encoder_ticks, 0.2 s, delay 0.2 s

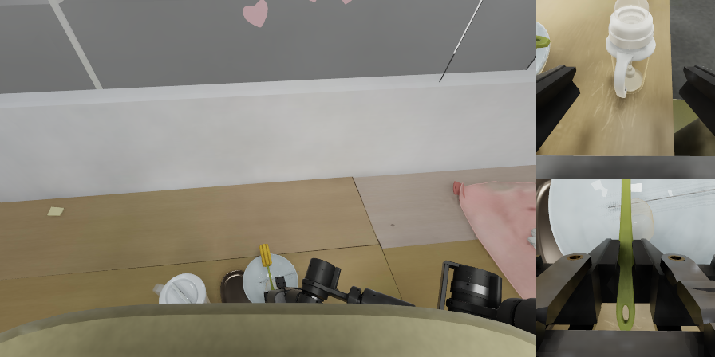R joints -66 95 19 -61 8 55 59, 399 -19 101, 34 22 -91, 21 -97 -15, 9. L joints -75 -77 157 -70 36 -2 -23, 243 2 103, 20 -79 -58, -97 -25 0, 77. Torso joints 409. Base. Camera 117 -1 1008, 66 0 -75, 0 -100 0
1302,3125,2269,1355,2136,2671,2715,9,1197,1168,3837,1254,2455,2023,1783,77,409,0,0,2048

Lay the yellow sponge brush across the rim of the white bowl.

1298,3130,2273,1363,2129,2671,2717,6,1197,1168,3837,1254,2455,2023,1783,78,409,0,0,2048
